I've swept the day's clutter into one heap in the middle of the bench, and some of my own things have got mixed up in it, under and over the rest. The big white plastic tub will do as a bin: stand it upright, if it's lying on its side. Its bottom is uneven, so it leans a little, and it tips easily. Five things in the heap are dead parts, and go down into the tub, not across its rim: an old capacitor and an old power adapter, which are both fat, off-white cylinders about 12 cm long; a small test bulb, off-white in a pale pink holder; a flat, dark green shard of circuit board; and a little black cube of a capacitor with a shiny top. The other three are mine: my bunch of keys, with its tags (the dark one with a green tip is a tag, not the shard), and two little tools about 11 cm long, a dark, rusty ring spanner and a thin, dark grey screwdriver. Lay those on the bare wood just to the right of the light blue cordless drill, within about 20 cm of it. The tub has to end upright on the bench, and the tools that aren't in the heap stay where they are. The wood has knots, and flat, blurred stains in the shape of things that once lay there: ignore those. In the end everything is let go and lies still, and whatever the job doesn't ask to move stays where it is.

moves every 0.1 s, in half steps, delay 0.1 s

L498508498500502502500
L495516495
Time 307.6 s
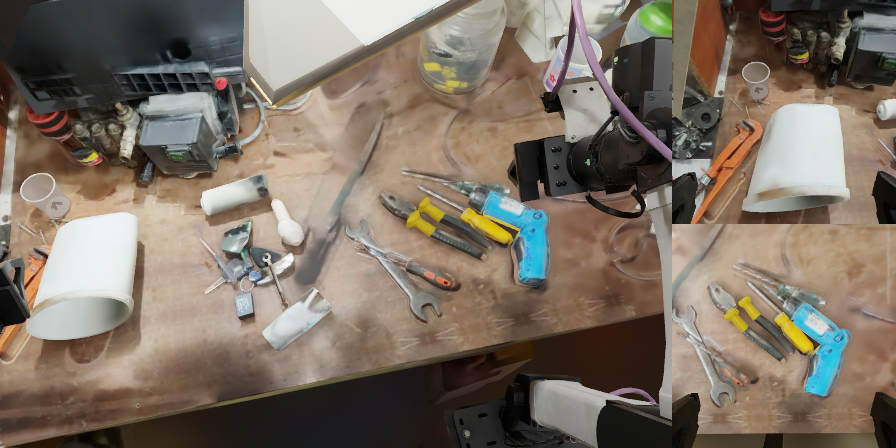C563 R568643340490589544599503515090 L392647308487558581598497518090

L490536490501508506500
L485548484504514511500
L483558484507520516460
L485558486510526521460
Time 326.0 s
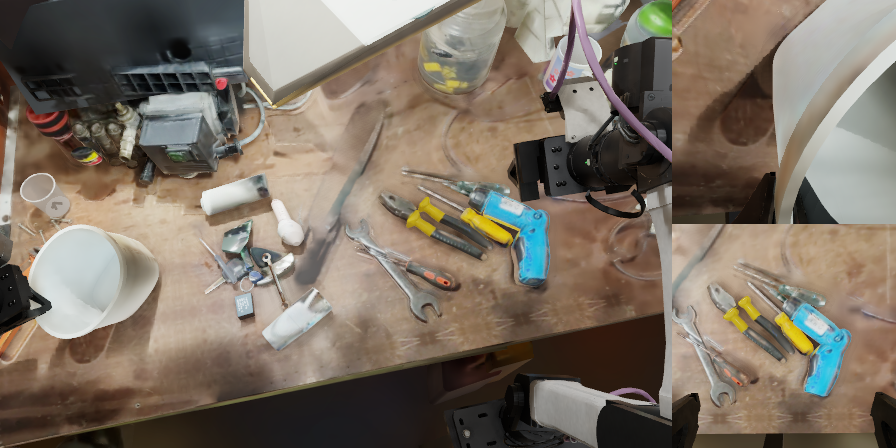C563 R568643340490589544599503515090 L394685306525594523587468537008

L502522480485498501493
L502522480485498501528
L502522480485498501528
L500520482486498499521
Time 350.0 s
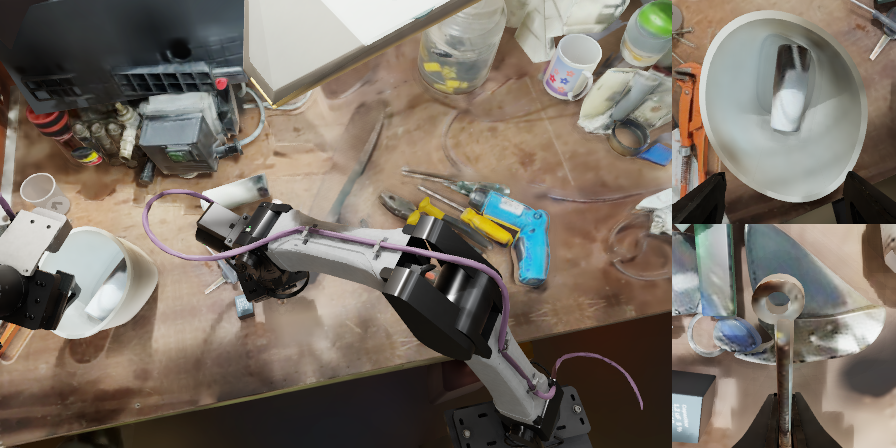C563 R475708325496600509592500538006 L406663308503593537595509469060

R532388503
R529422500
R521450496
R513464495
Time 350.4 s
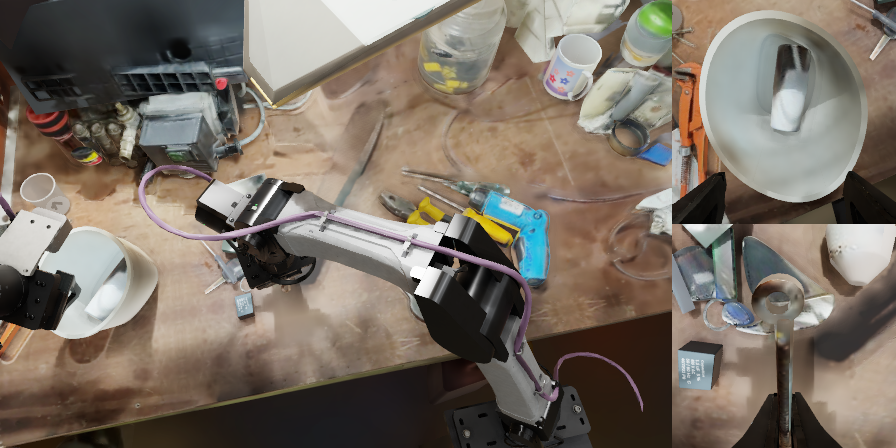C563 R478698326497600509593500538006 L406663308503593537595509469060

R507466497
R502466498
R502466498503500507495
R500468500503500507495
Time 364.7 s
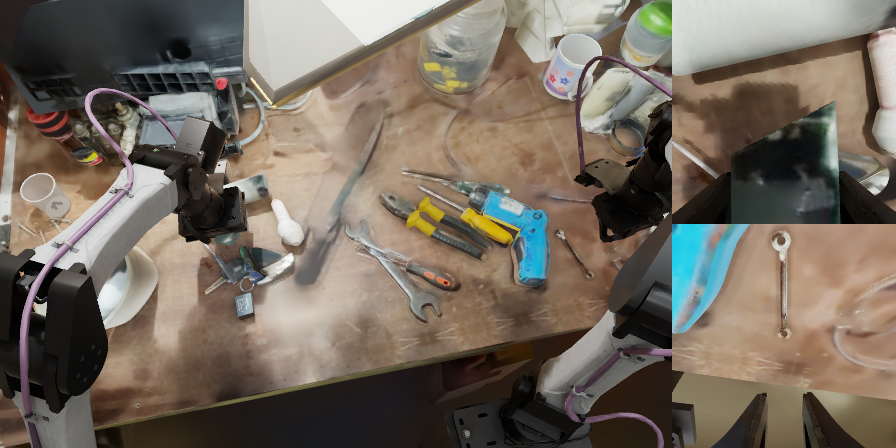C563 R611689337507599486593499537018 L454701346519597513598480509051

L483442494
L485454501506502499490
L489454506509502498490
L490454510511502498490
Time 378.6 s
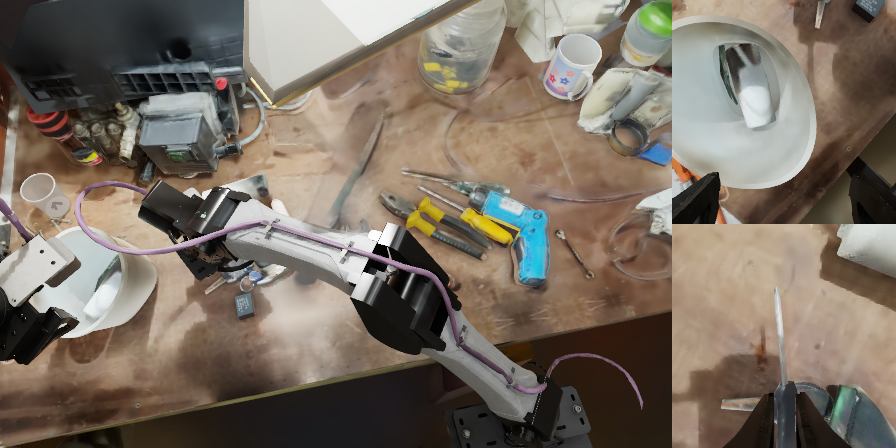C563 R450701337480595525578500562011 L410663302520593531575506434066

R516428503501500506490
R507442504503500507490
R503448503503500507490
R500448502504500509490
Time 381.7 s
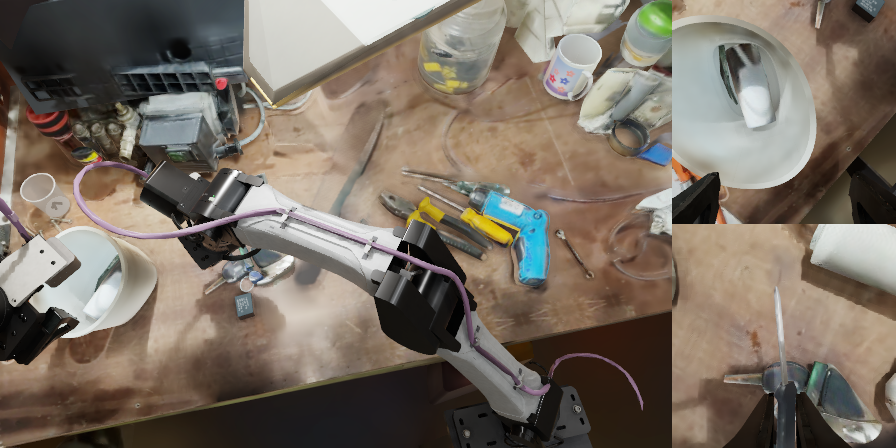C563 R454695337481595524578500562011 L410663302520593531575506434066

R567468523505504507490
R569440529507504514490
R567428533510504519490
R569436531511504517490
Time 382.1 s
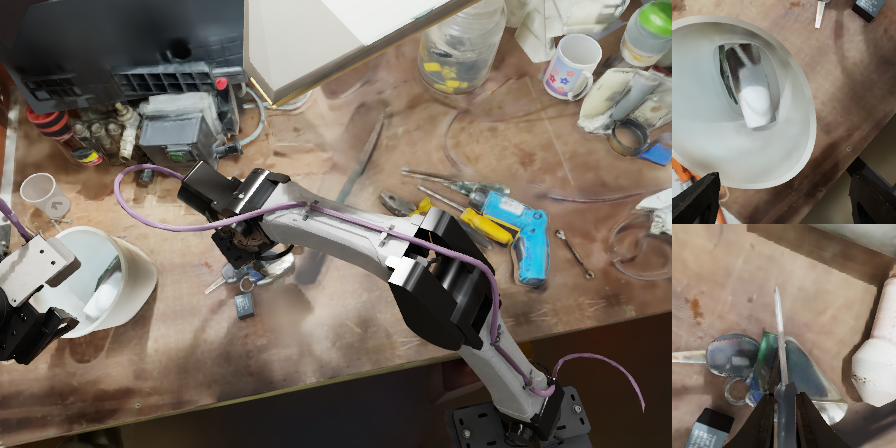C563 R468697340484596523580499560011 L410663302520593531575506434066

R572450528509502514490
R572460526508502510490
R574462526506502510490
R574460526508502510490
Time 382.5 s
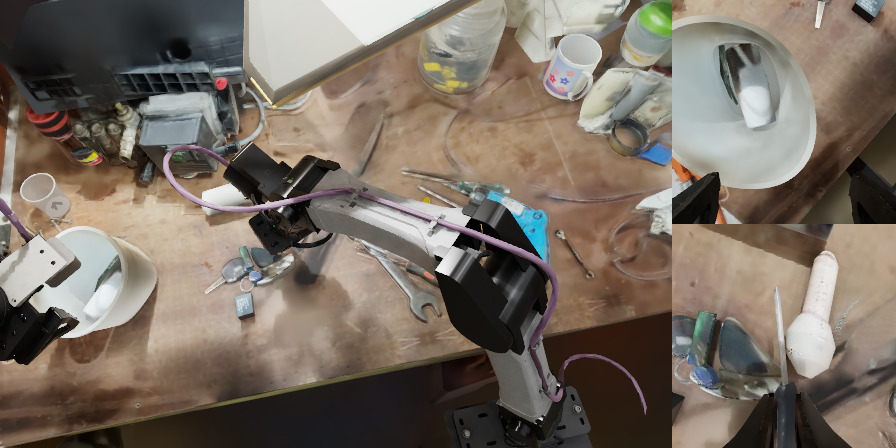C563 R481695344484596524582500557011 L410663302520593531575506434066

R576460525508500510490
R576460525508500510490
R575460524508500510490
R575462524508500510490
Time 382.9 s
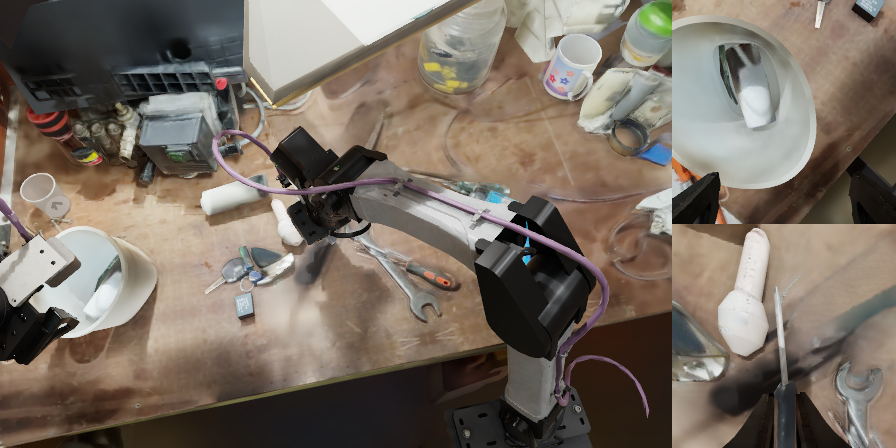C563 R496694349484595525584500554011 L410663302520593531575506434066

R577466521507500508490
R577468521507500508490
R577468521507498508490
R578470519507498508490
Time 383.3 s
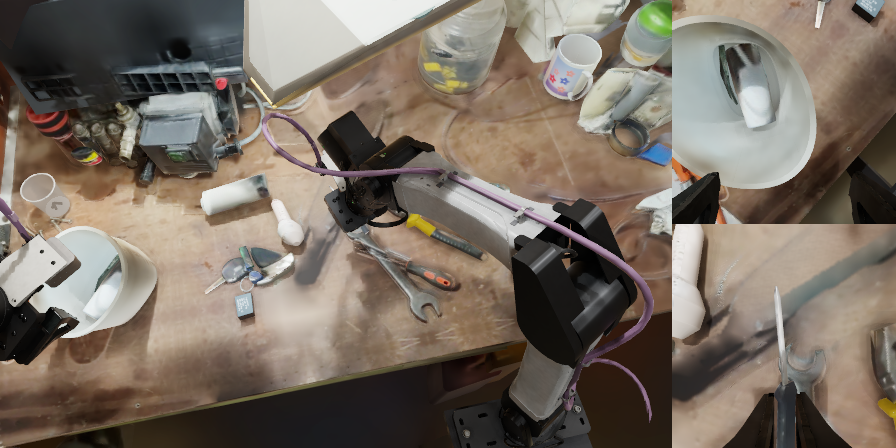C563 R510693353484595525586500552011 L410663302520593531575506434066

R578470519509498506490
R578470519509498506490
R578472519507498506490
R578472519507498506490
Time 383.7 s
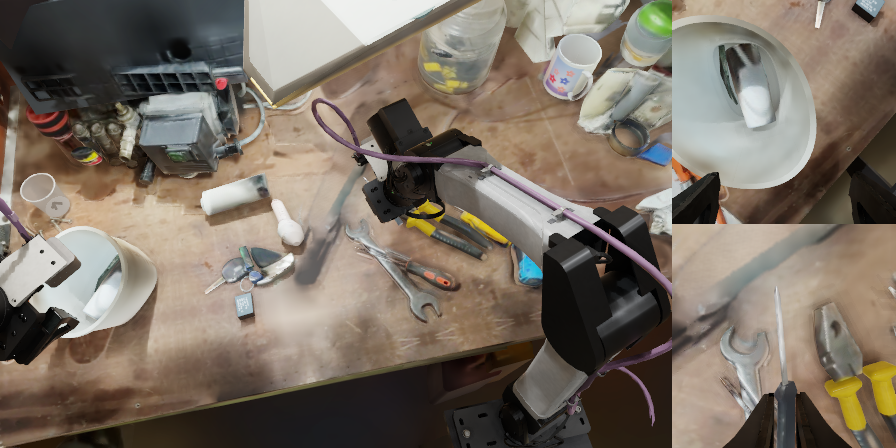C563 R525692357485595526587500549011 L410663302520593531575506434066

R578474517507498506490
R577476515507496506490
R577476515507496506490 L506500501498498502500
R577476515507496504490 L514500503498494502500
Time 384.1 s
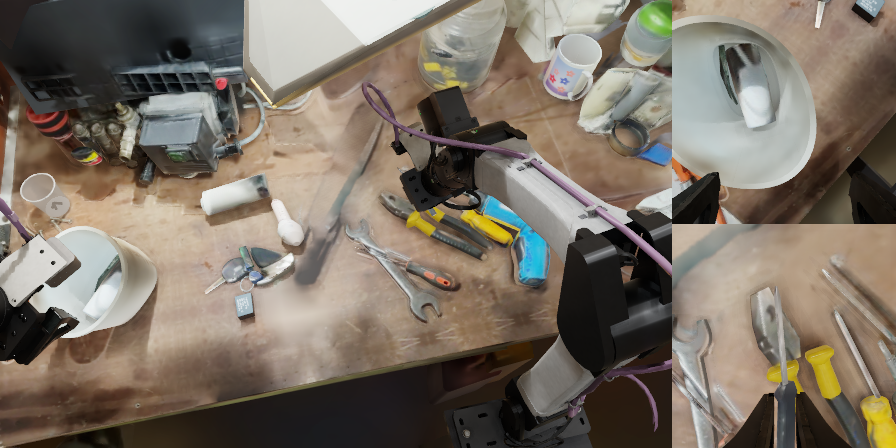C563 R539692361485595527589501546011 L410663301519593531575506434066

R577476513505496503490 L533500507495484503500
R575476512505496503490 L549498511495476505500
R576476510505496503490 L564498516492464507500
R575476512505496503490 L567500521492452509500
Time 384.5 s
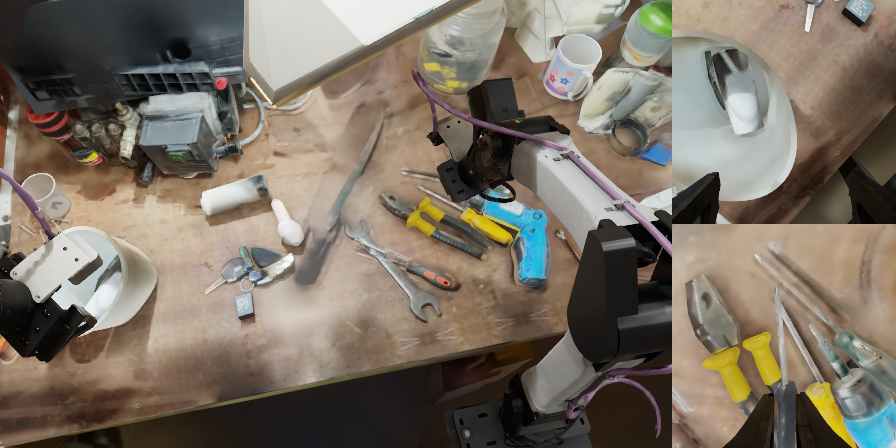C563 R554692364486595528590500544011 L418663302516595527576505435066

R574478516505496503490 L568504525490444508483
R573478520503496503490 L565506532490438508483
R573484522503496503490 L561512542490434508490
R571492520 L561518542492434507500
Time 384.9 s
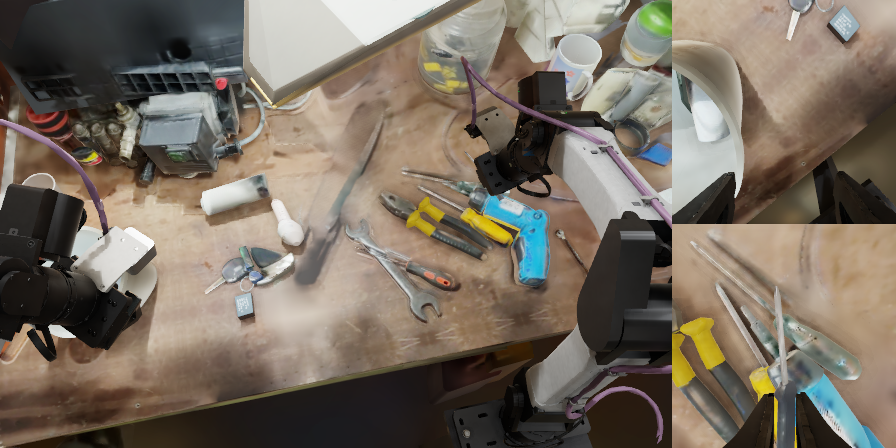C563 R568690368487594530591499542011 L432666303507598520586504450049

R572496516499496504490 L557528541491436504500
R572498516 L555536541491438502500
R572500518501498504490 L554544544492440500500
R570504517 L557548547492442498500
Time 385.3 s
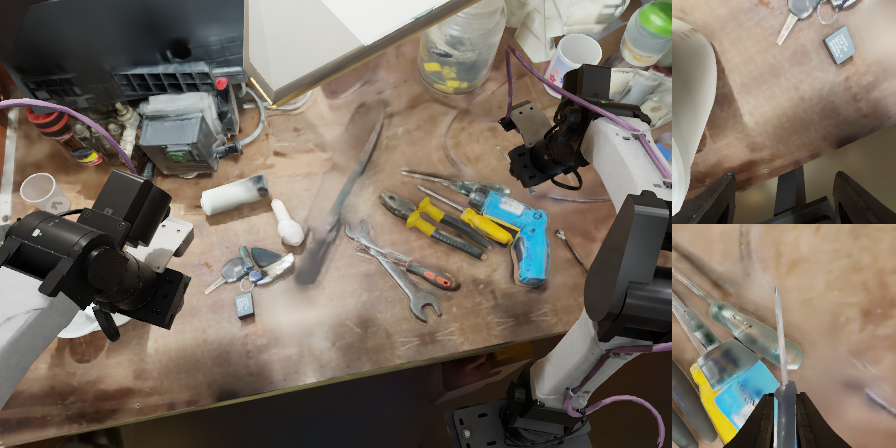C563 R583692371488595530592500540011 L442673306500599511596503473049

R566512516501498504490 L556548545495448497500
R564518518 L554544544497452497500
R556530516503498505490 L547538539497458495500
R553540518503500503490 L543532536497462495500
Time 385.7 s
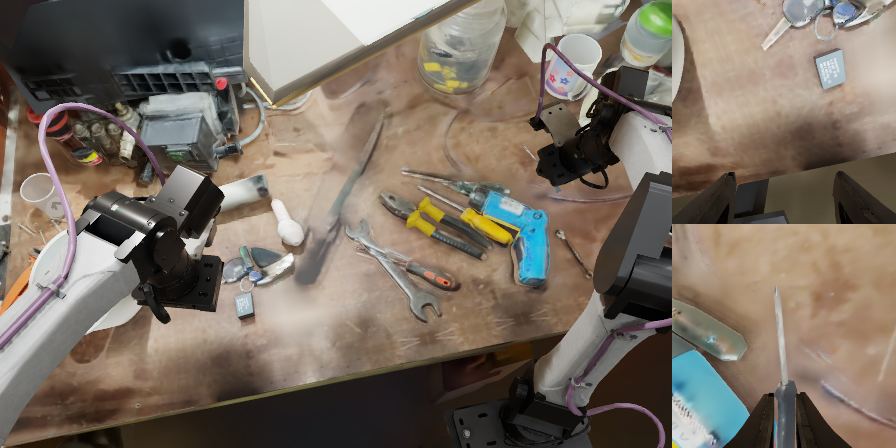C563 R596698373488595529593501538011 L449682310498600505600503494049

R543548520505500503490 L538526531497468493500
R536554522508500502490 L537524526497472493500
R526554522508498502490 L534520522499478494500
R515556517507498504490 L530518521499482496500
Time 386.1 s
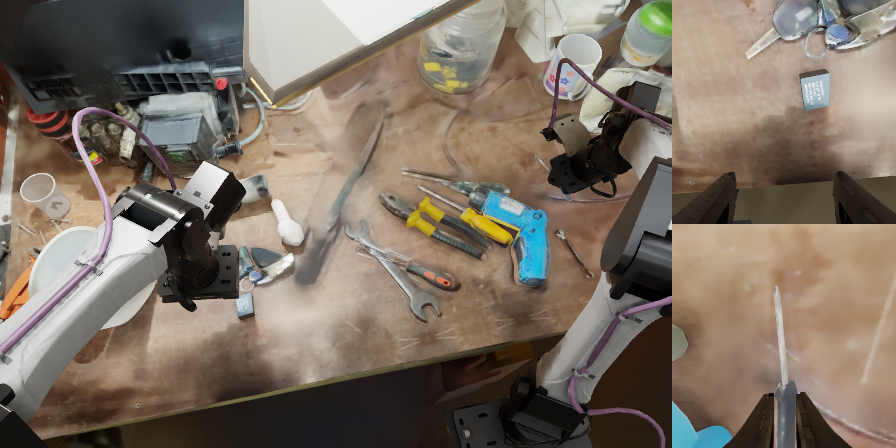C563 R603707375489595529593500536011 L454687313499600502600501507049

R504550509505498503490 L527516518499484496500
R497544505505498505490 L524514520498486498500
R493526503505498503490 L523512517498488498500
R495514505505498503490 L521512517498490498500
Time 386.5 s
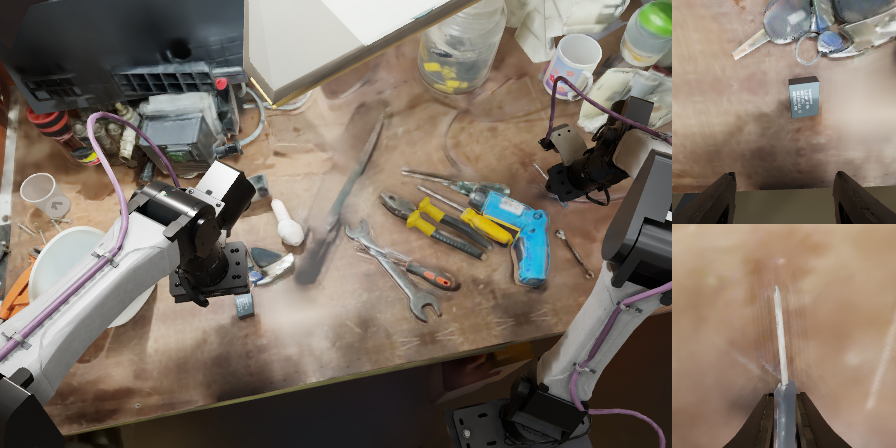C563 R604715375488595529593500537011 L456689314500600501599500513049

R493506503 L519512514498490498500
R494502501 L520512512498490498500
R492502498 L519512514498490498500
R491504496501500506490 L521512515498490498500
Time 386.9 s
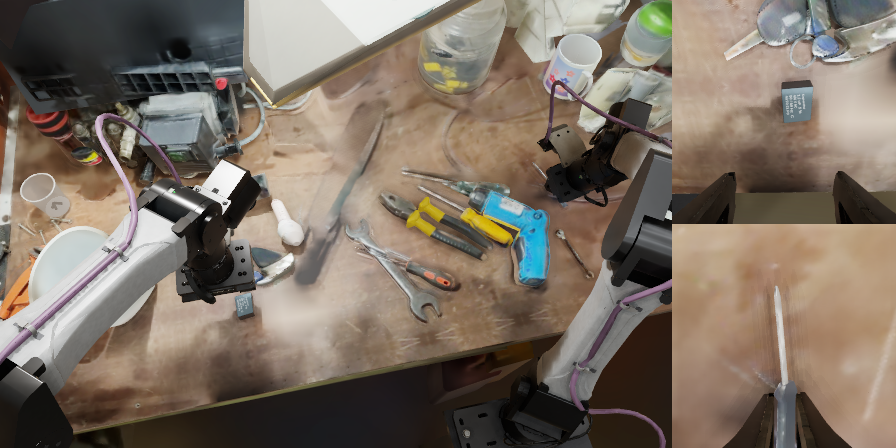C563 R605716376489594531593498537011 L458691314501600500599499517049

R491504496499500506514 L517508514500494498500
R491504494499500506514 L514506511
R491504494499500506512 L510502508
R493502494 L510502508
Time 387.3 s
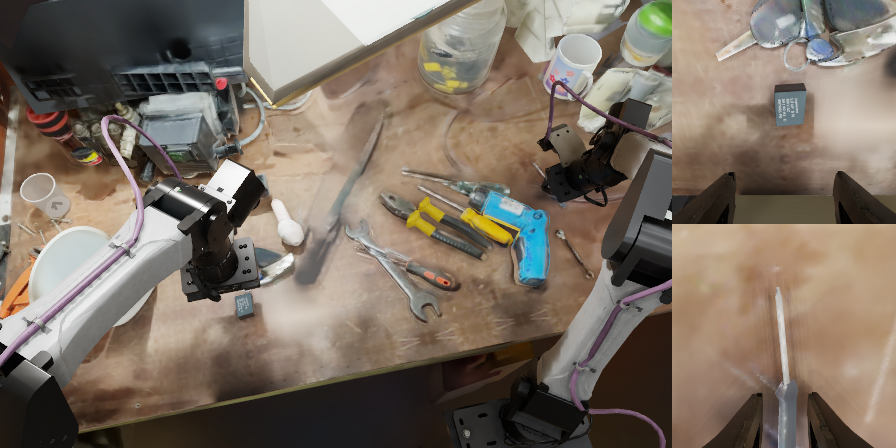C563 R604716376488594531593500537023 L459691315502600500598498519049

R497502495 L509502506
L509502506
L507502508
L505502505
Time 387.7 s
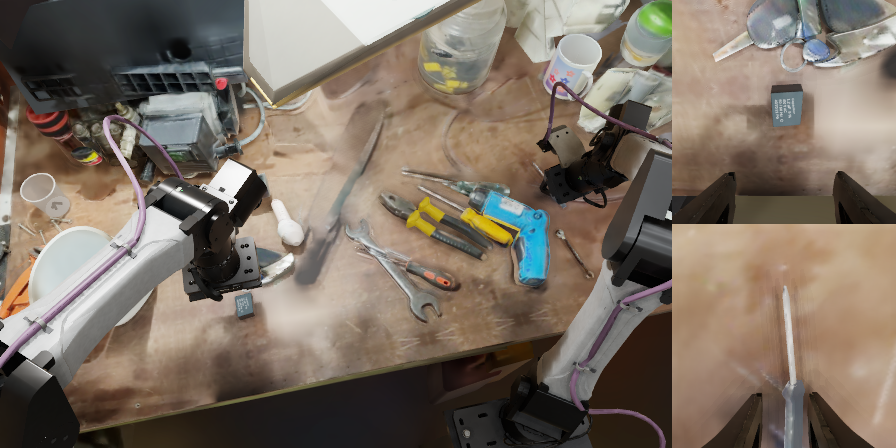C563 R604716376487594531593501537023 L460692316502600500598498519049

R498490498 L502502502
R498482498
R498452498
R502420502
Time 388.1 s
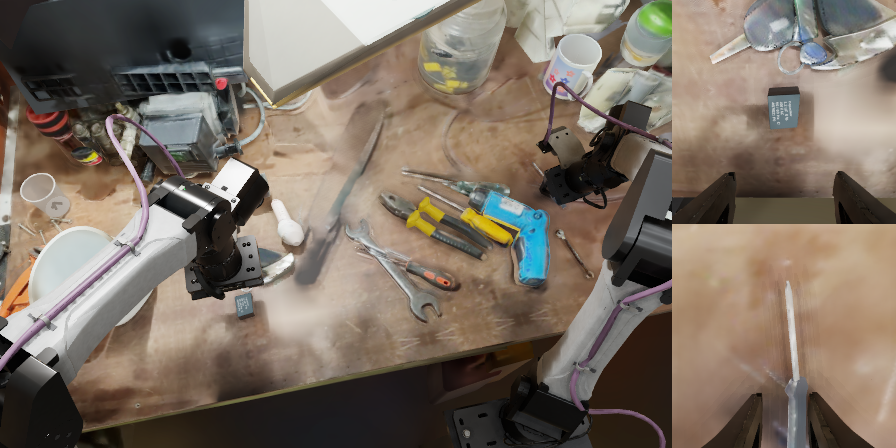C563 R603716375486594530593502537023 L460692316502600500598498520049

R503414507
R506394511507500495500
R504390509509500496500
R503392507507500495500
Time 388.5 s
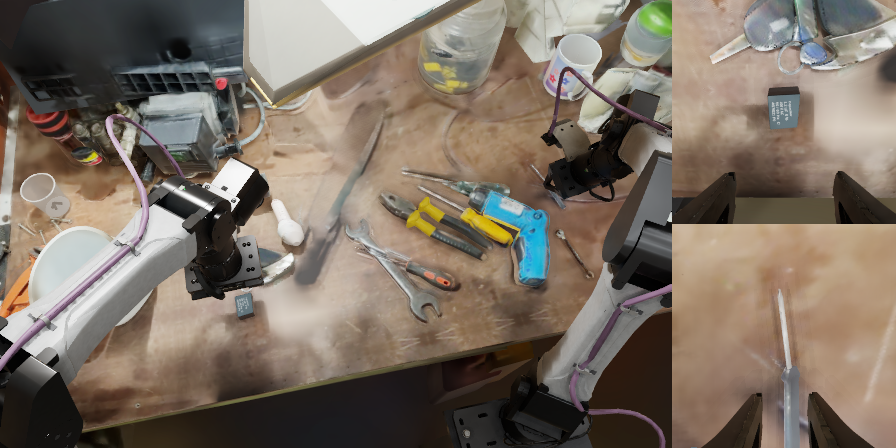C563 R603708375485595528593504537023 L460692316502600500598498520049

R501402504507500495500
R502414502507500497500
R500434502505500497500
R502438502507500497500
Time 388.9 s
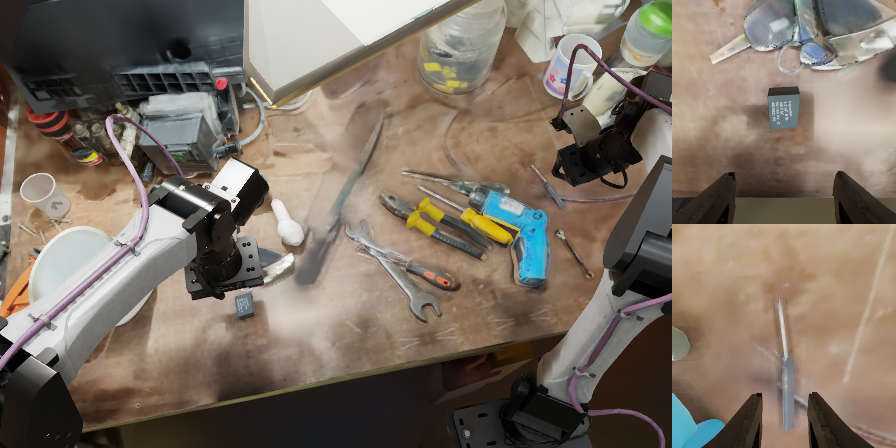C563 R603700376485595528593503537023 L460692316502600500598498520049

R501438504507500495500
R503434507509500496500
R504432509510500494500
R504430509511500494500
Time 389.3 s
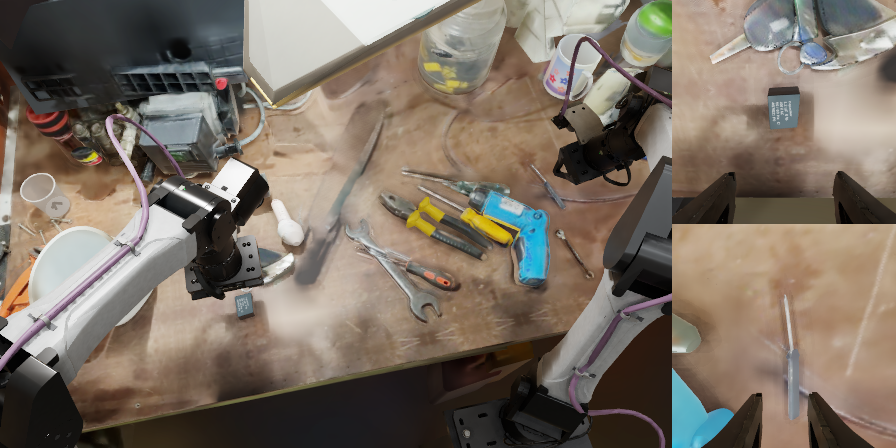C563 R603698375484595527593505537023 L460692316502600500598498520049

R504432509511500494500
R505434507510500494500
R504442509510500494500
R504446509510500494500
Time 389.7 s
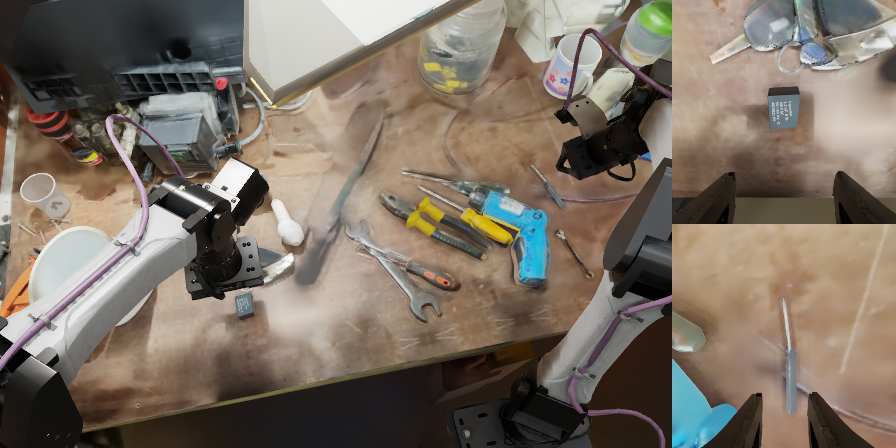C563 R603695375485595527593504537023 L460692316502600500598498520049

R503452507510500494500
R503454507511500494500
R504454509511500494500
R504454509511500494500
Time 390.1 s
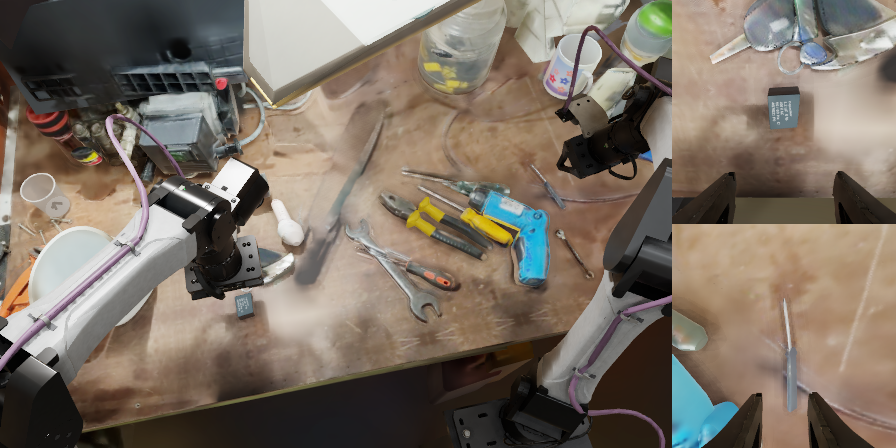C563 R603694375485595527593504537023 L460692316502600500598498520049

R503460507509500496500
R503472507507500497500
R501488504
hold
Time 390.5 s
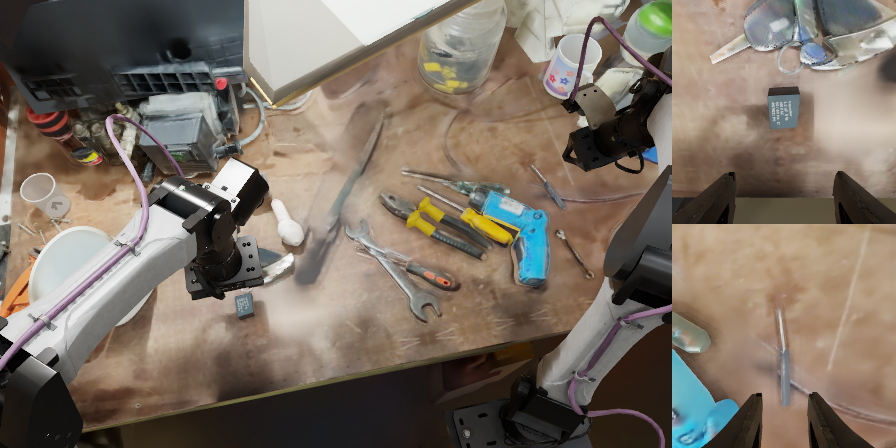C563 R604688376487594532593501537023 L460692316502600500598498520049

R500506498
R500506500
R500506500
R500506500
R500506500
R500506500
R500506500
R500506500
R500504500
R500504500
R500504500
R500504500
R500504500
R500504500
R500504500
R500504500 L500514500
R500504500 L500526500
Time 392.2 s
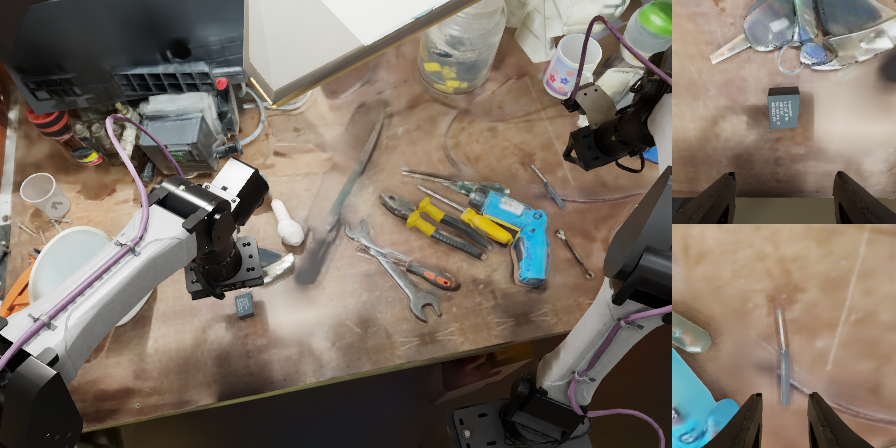C563 R604688376486594531593501537023 L460692316502600500598498520049

R500504500 L500554498498500502500
L497580493
R500504500 L499596496
L500598500
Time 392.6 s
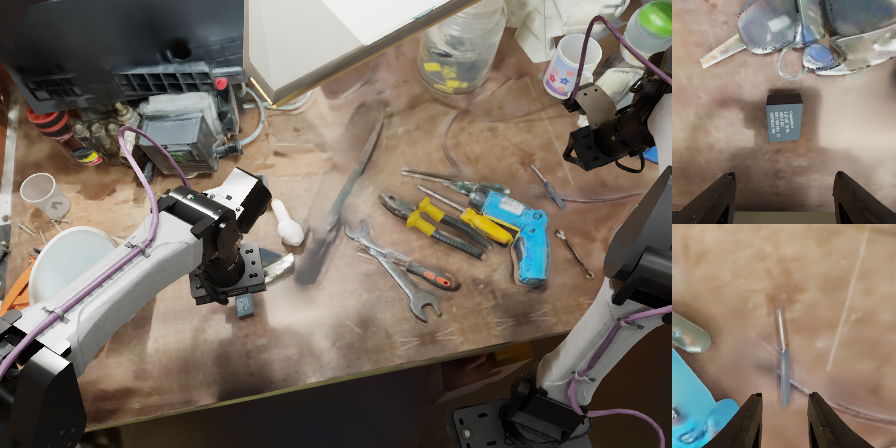C563 R604688376486594531593501537023 L460702315501600498598500520049

L505586507502498498500
L506576510
L506556510
L505540507
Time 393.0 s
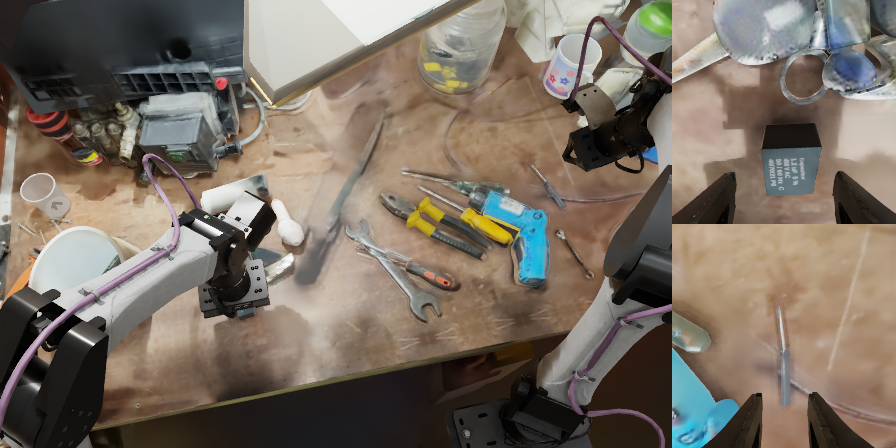C563 R604688376486594531593501537023 L460714315501600497598500519049

L503522505
L502512502
L499510496
L495510493
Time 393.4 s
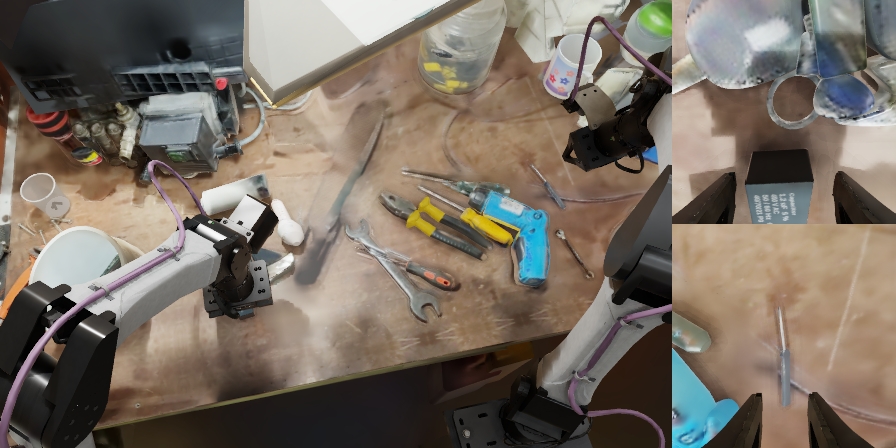C563 R604688376486594531593501537023 L461716317502600500598498519049

L494510490
L494510490
L494508490495498503460
L497504495498498502460
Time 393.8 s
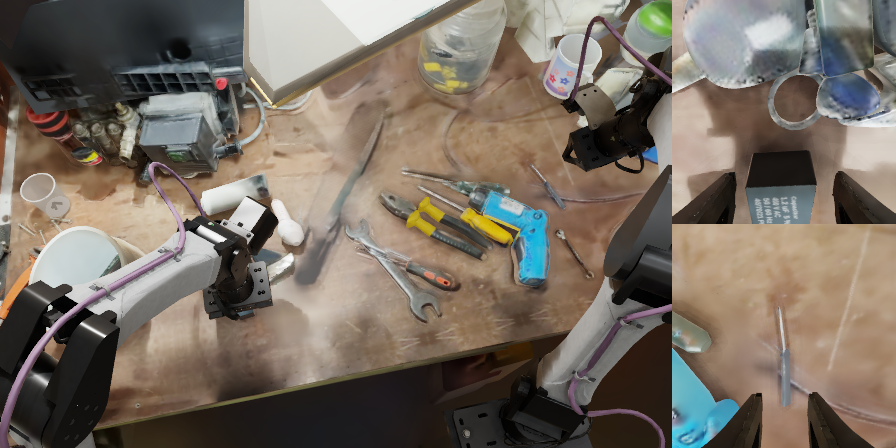C563 R604688376486594531593501537023 L460717316502600499598498520030

L497500497498500502470
L498500498500500502473
L498500498500500502473
L498500498500500502473
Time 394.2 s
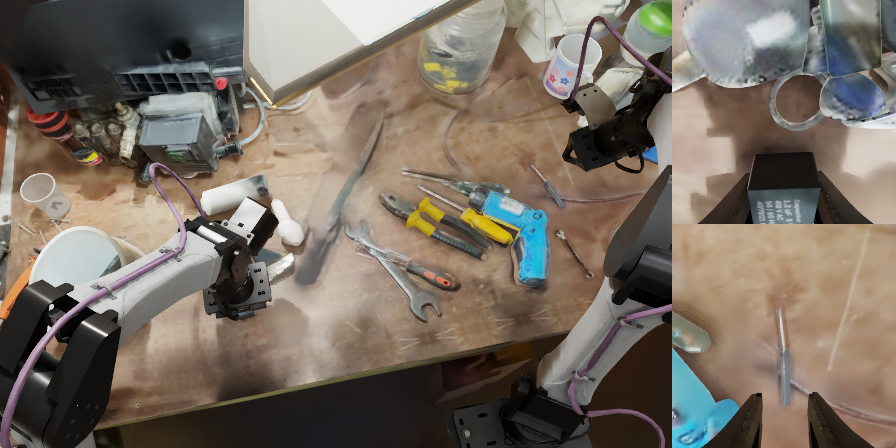C563 R604688376486594531593501537023 L460717316501600499598499520028

L497500497
hold
L498492498
L498484498
L497452497
L497422497
L493388503
L490362508507500495490
L482372506508500493490
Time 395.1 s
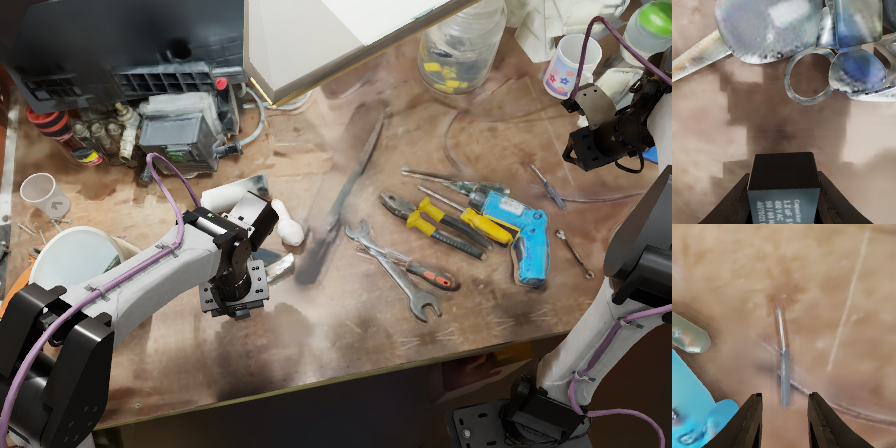C563 R604688376486594531593501537023 L460708315499600496598502520028

L477394501505502495490
L476434497
L484458499
L493466503505502497490
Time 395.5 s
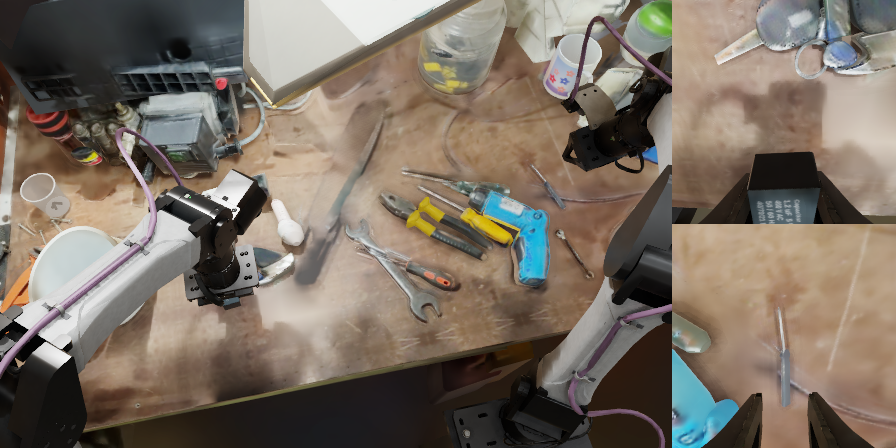C563 R604688376486594531593501537023 L457699314499600495598502520028

L498466510508502493490
L501468513510502494490
L501468515510502494490
L503470513510502494490
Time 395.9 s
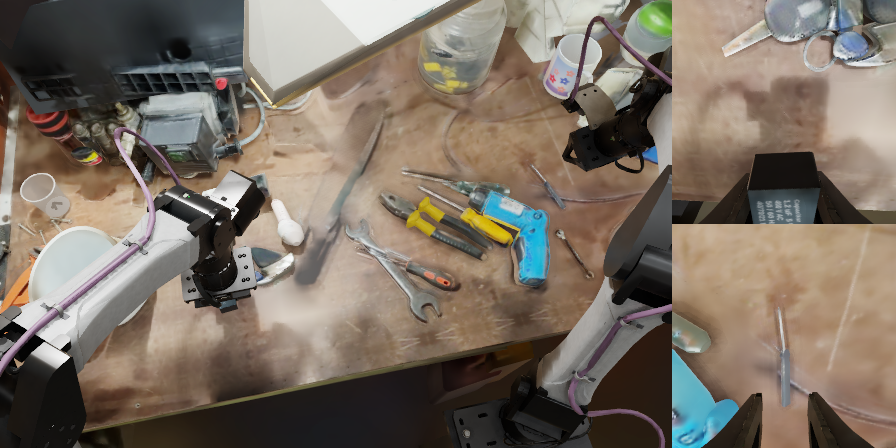C563 R604688376486594531593501537023 L456698314499600495598502520028

L502476511508500493490
L501488504
hold
L504504499
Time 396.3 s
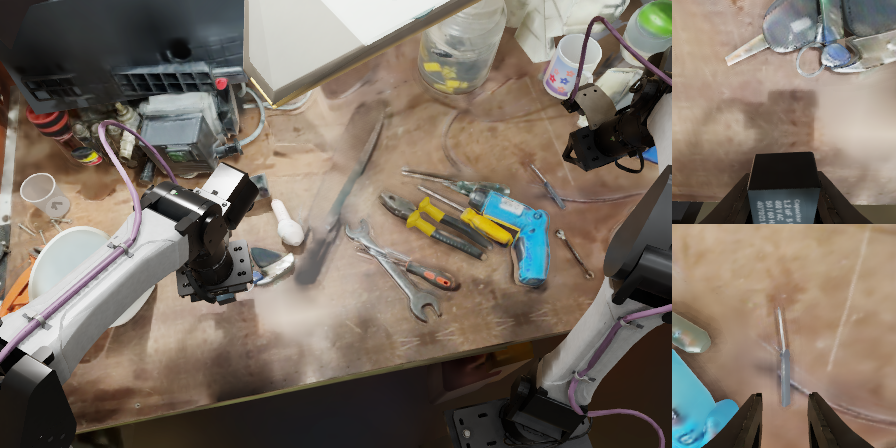C563 R604688376486594531593501537023 L456694315501600499598499520028

L504504499
L504504499
L502504500
L502504500
L502504500
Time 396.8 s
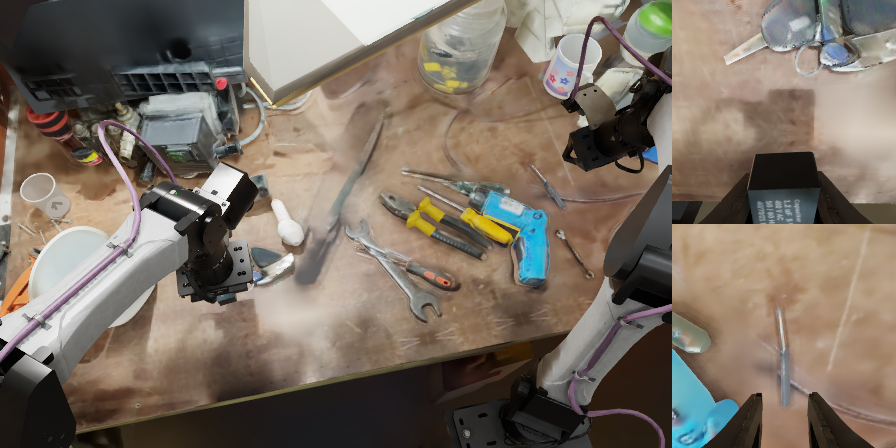C563 R604688376486594531593501537023 L457694315502600499598499520028

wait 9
L488488499502500502490
L476472499
L458450497505500505490
L444426496509500506490
L436412494513502507490
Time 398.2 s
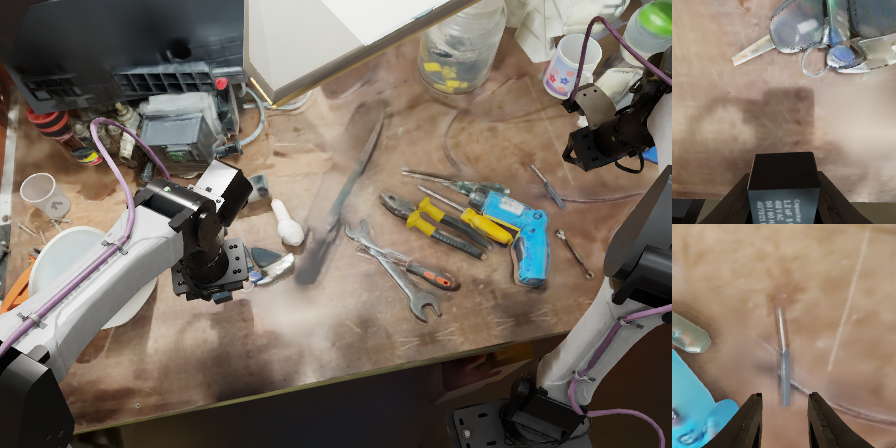C563 R604688376486594531593501537023 L453692315501600499598499521028

R496500499 L432404491515502507490
R490500498 L431408489512502509490
R487500495 L431416487510502510490
R471496494 L427420486510502510490
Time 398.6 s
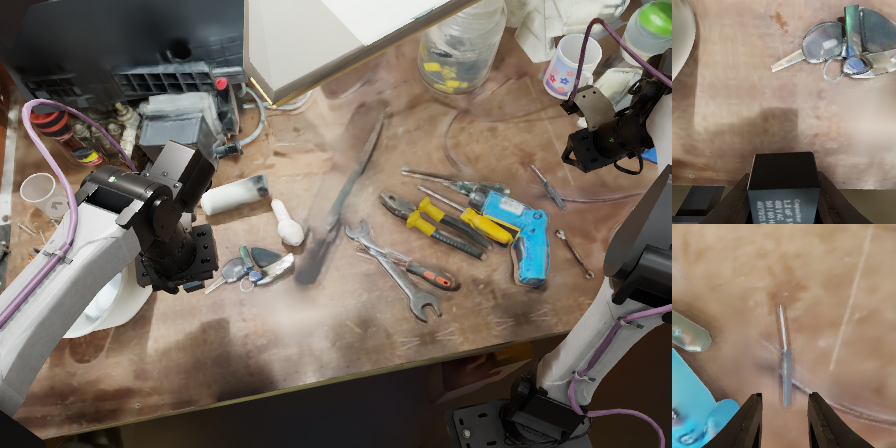C563 R603690375486594530593502537023 L445679316500600506598498522028

R459488491 L423422485510504512490
R457480493 L432430485510504510490
R442466492508500493500 L427434486510504510490
R435460490508502491500 L421440485512504511490
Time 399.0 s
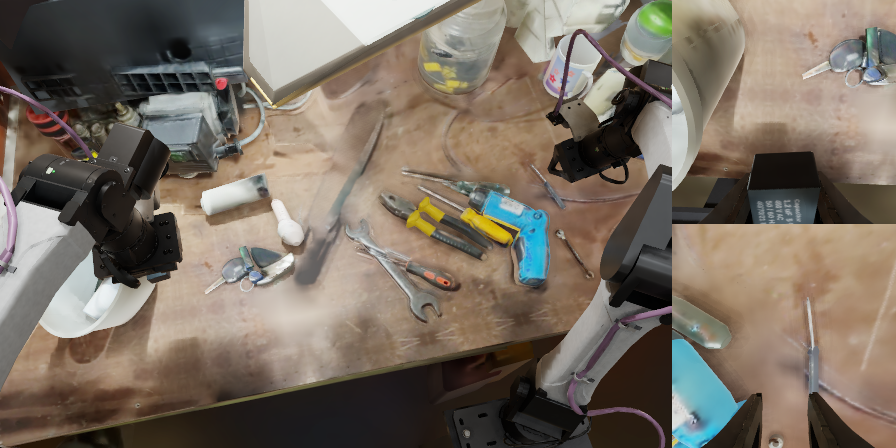C563 R597693372483595527592505538023 L435669316498599510598500522028

R451462491508502491500 L437454486508504510490
R447466491508504493500 L433462489510504508490
R443472488506506493500 L426470494512504509490
R429476478504506493500 L413488497516504510490
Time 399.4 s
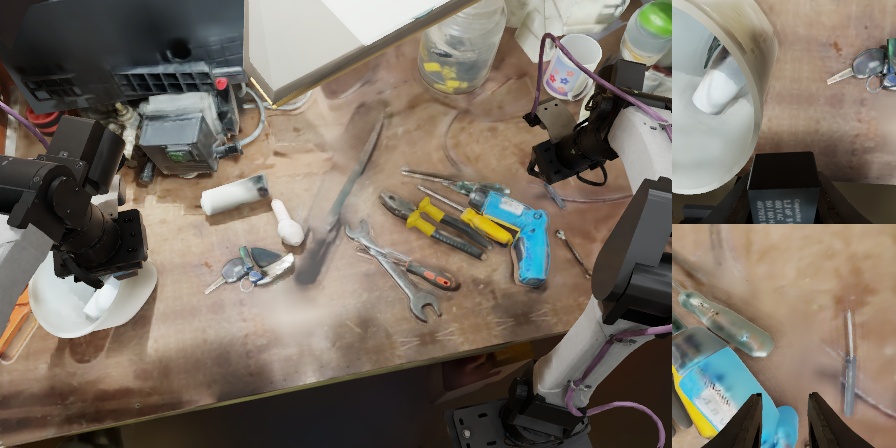C563 R587692370484595527592505538023 L425665316495599513597502522028

R416472480506504493500 L408504499518504510490
R420470481508506493500 L425532506518506512490
R426472482508508493500 L434546521522506513490
R426472482508508493500 L449558530524506513490
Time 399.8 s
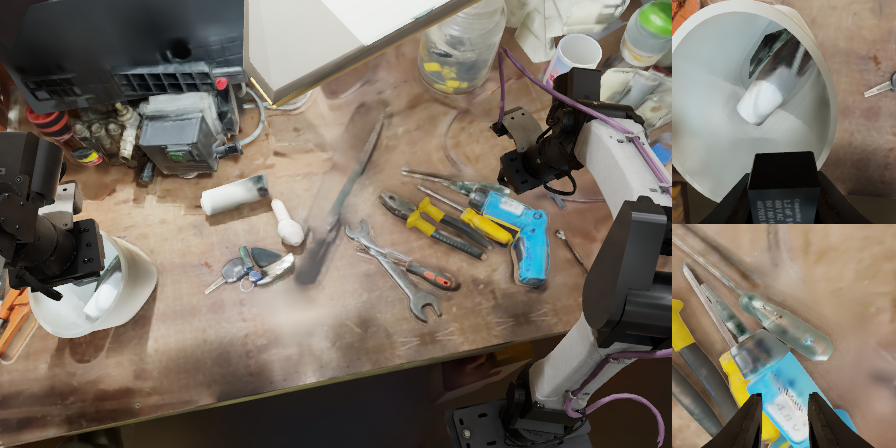C563 R571691365484595525592505540023 L412670314492598517597503524028

R424474482508508493500 L451560536526504514490
R424476482507508495508 L458558544530502515490
R426476482507510495508 L459558548531498517490
R426476482507510495500 L463554549531496519490
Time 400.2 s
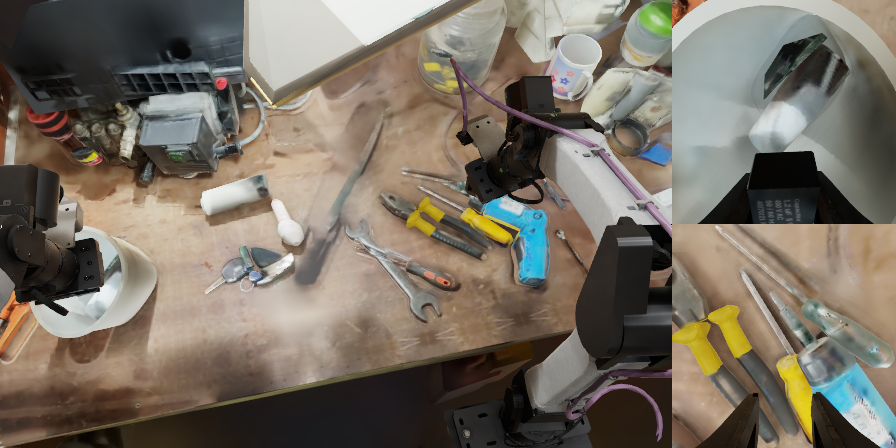C563 R557691361485596524591504540031 L406684316489597522597506523028

R424476482507510495500 L464550552531496519490
R424474482507510495500 L467540550531494519490
R426474482507510495500 L469536547527492518490
R427476480507510495500 L475528540523492515490
